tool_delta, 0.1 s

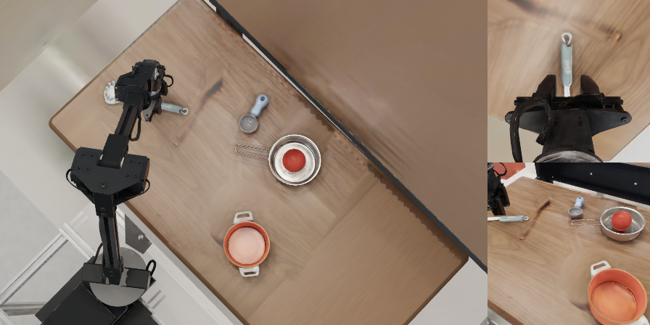R -164 1330 366, 0 100 -2, -25 -2 -97, 30. Camera 1372, 0 98 18, 100 0 0

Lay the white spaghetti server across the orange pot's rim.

R495502503499500500501
